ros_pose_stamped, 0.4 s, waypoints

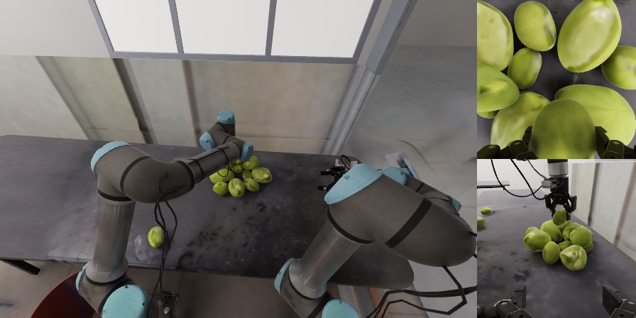R 531 -352 191, 29 83 -47, 95 -32 1, 87. L 695 77 114, 9 0 -100, -61 79 -6, 70. Camera -102 -17 949, 70 4 -71, 6 -100 1
right_pose: {position: {x: 0.5315, y: -0.3520, z: 0.1912}, orientation: {x: -0.697, y: -0.500, z: -0.419, w: 0.297}}
right_gripper: {position: 0.0874}
left_pose: {position: {x: 0.6954, y: 0.0772, z: 0.1140}, orientation: {x: -0.325, y: 0.945, z: -0.016, w: 0.042}}
left_gripper: {position: 0.0700}

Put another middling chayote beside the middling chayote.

right_pose: {position: {x: 0.5315, y: -0.3520, z: 0.1913}, orientation: {x: -0.697, y: -0.500, z: -0.419, w: 0.297}}
left_pose: {position: {x: 0.5760, y: 0.1334, z: 0.1344}, orientation: {x: -0.325, y: 0.946, z: 0.008, w: -0.005}}
left_gripper: {position: 0.0295}
